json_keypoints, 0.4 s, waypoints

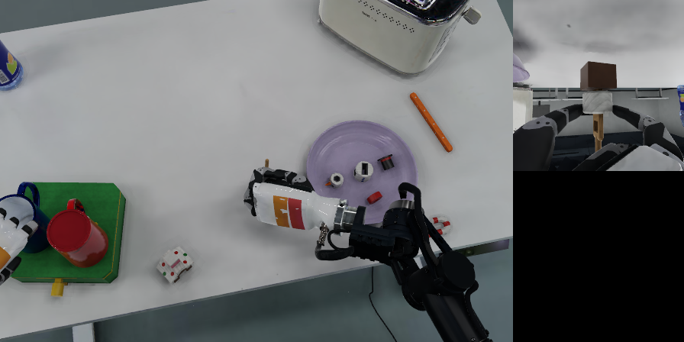R 477 -67 73, 84 17 -52, -19 98 2, 32, tips -8 104 204, -9 159 209, -16 119 145, -37 124 145, -55 128 144. L 392 307 183, 25 -1 -97, 73 -65 20, 32, tips -16 117 185, -11 178 186, 1 134 131, 21 141 129, 39 150 128. Camera 148 9 948, 37 -7 -93, -18 -98 0
{"right": {"points": [377.0, -86.9, 136.2, 482.2, -92.3, 73.0, 472.6, -41.4, 73.9], "thumb": [-7.5, 104.3, 204.4], "index": [-8.9, 159.5, 208.8], "middle": [-16.1, 118.9, 144.6], "ring": [-36.5, 123.5, 144.8], "little": [-54.9, 128.1, 144.2]}, "left": {"points": [361.9, 309.0, 299.2, 411.4, 290.2, 188.4, 373.2, 324.5, 177.9], "thumb": [-16.2, 117.4, 184.9], "index": [-11.3, 178.0, 185.6], "middle": [1.2, 134.2, 131.1], "ring": [20.7, 141.0, 129.4], "little": [38.6, 149.8, 128.2]}}

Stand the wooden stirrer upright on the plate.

{"right": {"points": [375.4, -89.5, 119.6, 477.1, -79.4, 55.9, 473.4, -59.7, 56.3], "thumb": [-7.5, 104.1, 204.5], "middle": [-16.1, 119.0, 144.5]}, "left": {"points": [361.8, 308.7, 299.3, 413.3, 288.3, 189.0, 371.3, 326.0, 177.4], "thumb": [-16.2, 117.7, 184.8], "index": [-11.3, 177.8, 185.5]}}
